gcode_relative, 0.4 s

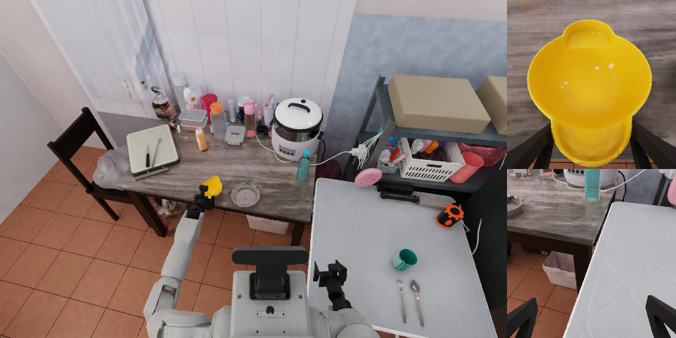R 323 -263 155, 95 6 -31, 6 -100 1, 89. L 742 313 58, 84 -18 -51, -21 -98 0, 61. Camera -96 19 1324, 63 3 -77, 1 -100 -3

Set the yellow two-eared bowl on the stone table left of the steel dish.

T2 G91 G1 X0.3 Y-0.5 Z1.2 A0.0 B-0.2 C0.0 S82.1
